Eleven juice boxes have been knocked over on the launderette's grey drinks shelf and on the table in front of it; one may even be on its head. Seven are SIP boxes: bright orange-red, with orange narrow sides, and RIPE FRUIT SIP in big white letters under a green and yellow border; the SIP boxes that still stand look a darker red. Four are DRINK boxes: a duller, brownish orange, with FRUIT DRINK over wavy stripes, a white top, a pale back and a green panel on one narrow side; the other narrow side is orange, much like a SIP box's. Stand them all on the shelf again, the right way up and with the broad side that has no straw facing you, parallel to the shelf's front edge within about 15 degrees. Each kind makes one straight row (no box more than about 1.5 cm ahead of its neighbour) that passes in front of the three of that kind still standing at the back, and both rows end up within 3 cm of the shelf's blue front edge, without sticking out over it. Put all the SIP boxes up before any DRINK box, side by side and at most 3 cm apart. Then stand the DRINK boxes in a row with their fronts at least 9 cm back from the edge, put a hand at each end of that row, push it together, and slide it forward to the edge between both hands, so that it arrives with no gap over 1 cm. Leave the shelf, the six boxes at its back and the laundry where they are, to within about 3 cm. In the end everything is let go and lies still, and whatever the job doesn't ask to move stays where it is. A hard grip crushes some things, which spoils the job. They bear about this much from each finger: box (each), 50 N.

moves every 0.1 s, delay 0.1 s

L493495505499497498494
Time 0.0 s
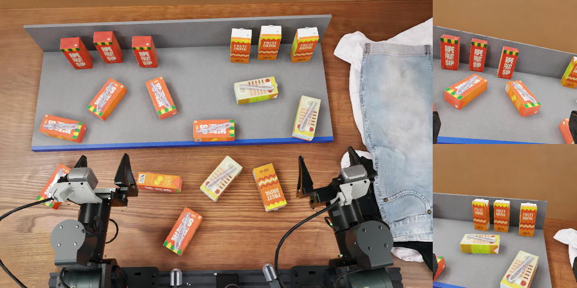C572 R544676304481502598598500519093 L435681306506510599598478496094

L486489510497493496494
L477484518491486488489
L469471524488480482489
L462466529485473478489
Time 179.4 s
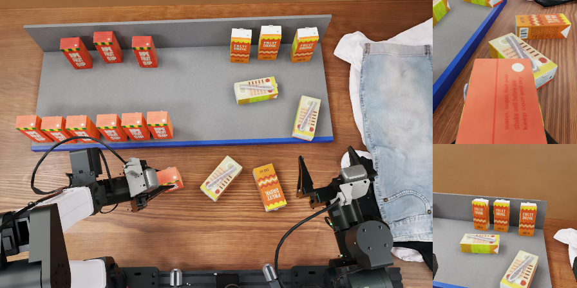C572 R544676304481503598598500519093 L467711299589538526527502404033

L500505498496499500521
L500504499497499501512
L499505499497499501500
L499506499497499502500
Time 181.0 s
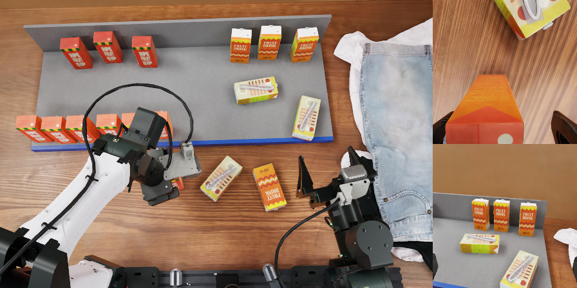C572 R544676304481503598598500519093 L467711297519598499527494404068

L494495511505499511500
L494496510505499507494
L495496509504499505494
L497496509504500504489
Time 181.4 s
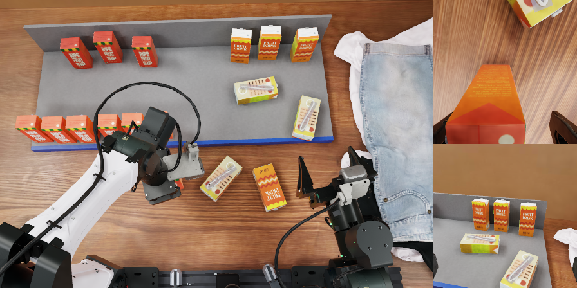C572 R544676304481503598598500519093 L466711297515599500528496404063

L497496508504500504489
L498496507503500503489
L499498504502500502489
L499499502501500501489
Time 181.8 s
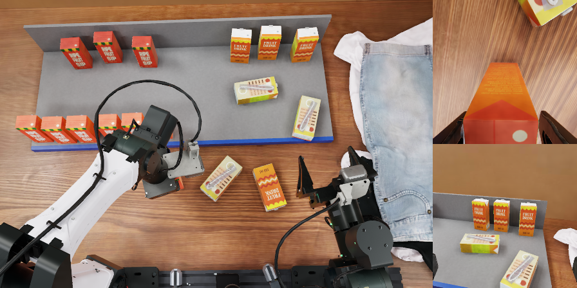C572 R544676304481503598598500519093 L465710299512599503528500404046

L500500500500500501489
L500500500500500500489
L501500500500500500489
L500500500500500500489
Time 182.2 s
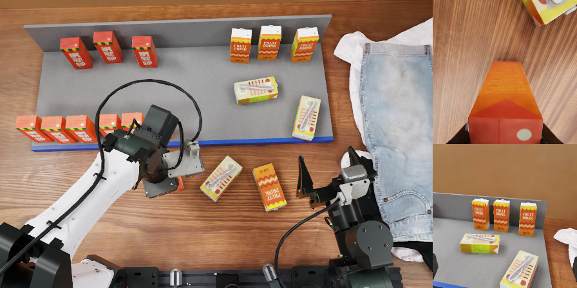C572 R544676304481503598598500519093 L465710299511599504528500404030

L500500500500500499489
L500500501500500499489
L500500500500500500494
L500500500500500500494
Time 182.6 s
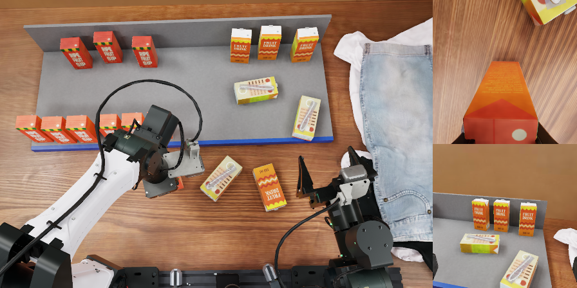C572 R544676304481503598598500519093 L465710299511599504528500404029

L500500500500500499494
L500500500500500500504
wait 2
L501495502501500499500
L501491503
L502483503502501499500
L502475504503501498500
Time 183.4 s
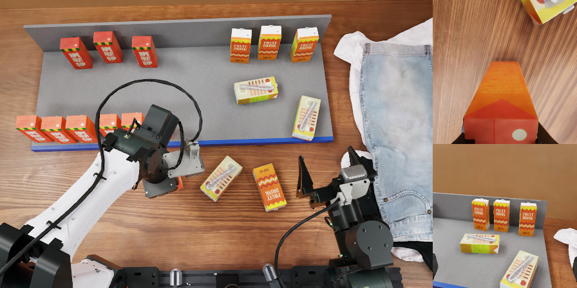C572 R544676304481503598598500519093 L465709299510599502528500404029

L504464507504504498500
L506454510504507498500
L515454528506513497500
L523460543506517497500
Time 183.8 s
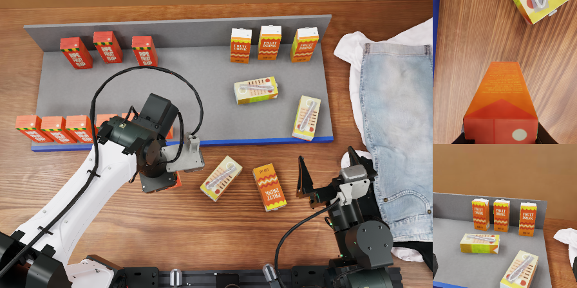C572 R544676304481503598598500519093 L467695304511599504522501402029

L530476557504520498500
L534488561502521499500
L528499556502518499500
L522505547501514498500
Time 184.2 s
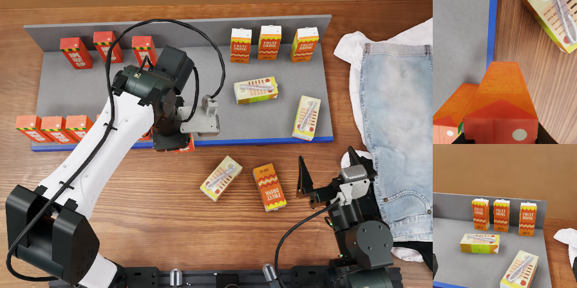C572 R544676304481503598598500519093 L476692323511599504507503400029

L507514528500508498500
L495520516500503498500
L489521506
L485523499
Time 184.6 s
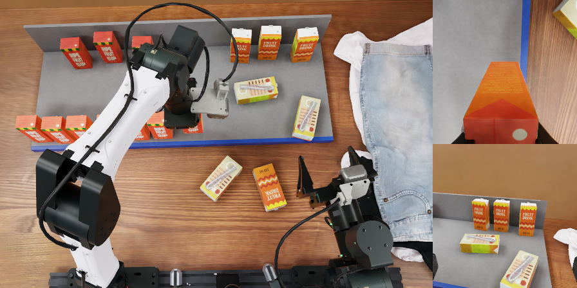C572 R544676304481503598598500519093 L478697332512599506502506400029

L488521494497501499500
L492514495498501499500
L496508496
L497505495
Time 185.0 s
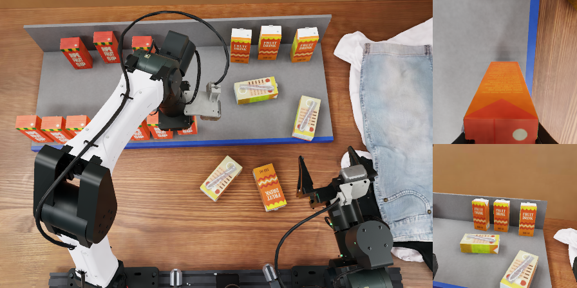C572 R544676304481503598598500519093 L475702332511599505503505400029

L498504495
L498504495
L498504496
L498504496
L499502496
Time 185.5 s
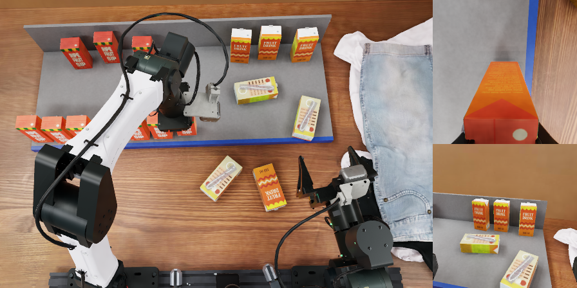C572 R544676304481503598598500519093 L474703331511599504502504400029

L501499498
L501498499
L501497500
L500497500
